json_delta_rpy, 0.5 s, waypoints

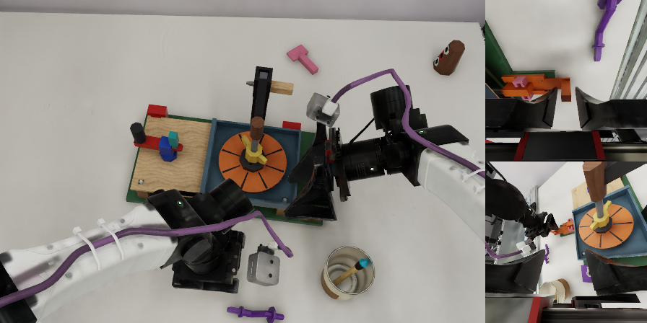R 294 -91 139, -3 93 -37, 84 -18 -51, 90. L 194 57 37, -3 -25 -97, -99 13 0, 41. Camera -12 22 863, 44 -4 -90, -1 -100 4

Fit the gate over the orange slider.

{"right": {"position": {"x": 59.8, "y": -16.8, "z": 9.4}, "rotation": {"roll": -3.1, "pitch": -8.2, "yaw": -8.0}, "grip": 1.00}, "left": {"position": {"x": 0.0, "y": 7.0, "z": 43.4}, "rotation": {"roll": 0.0, "pitch": 0.0, "yaw": 0.1}, "grip": 0.44}}
